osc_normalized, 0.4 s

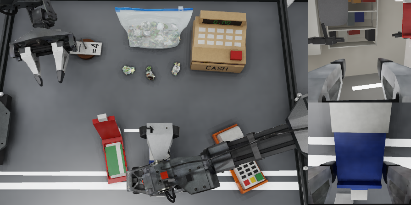R -128 -24 35, -1 0 -100, 4 -100 0, 54. L 104 242 132, -97 -19 -16, 19 -98 -1, 39. Camera -158 -16 826, 28 1 -96, 0 -100 -1

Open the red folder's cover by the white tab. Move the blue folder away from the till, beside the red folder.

[-0.003, 0.002, -0.036, 0.000, 0.002, -0.027, 0.57, 0.004, -0.017, 0.005, -0.007, -0.011, -0.002, -0.25]
